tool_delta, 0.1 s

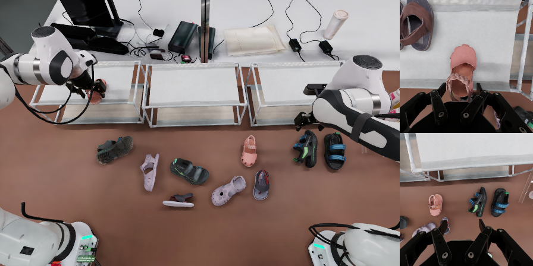R 431 764 407, 0 100 -1, 100 0 0, 85. L -486 799 598, -1 100 5, 100 1 4, 80. Camera 1012, 0 89 46, 100 0 0

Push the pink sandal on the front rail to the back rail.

R500500500500500500499 L451501488499516504493
